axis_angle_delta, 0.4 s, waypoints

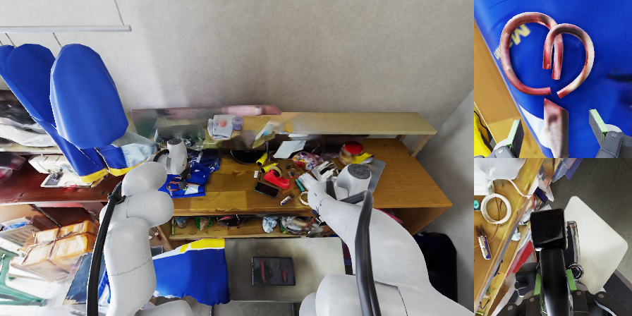R 450 -390 237, 16 -8 -98, -80 -59 -8, 32. L 724 345 63, -1 0 -100, 100 -8 -1, 87. Camera -50 11 1087, 70 2 -72, 2 -100 -1

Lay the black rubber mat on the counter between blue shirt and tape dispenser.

right position: -0.1 -0.1 0.0; rotation: 0.07 -0.89 0.46 0.1; gripper: 0.0
left position: -2.4 -2.5 2.8; rotation: 0.40 0.11 -0.91 0.4; gripper: 8.7
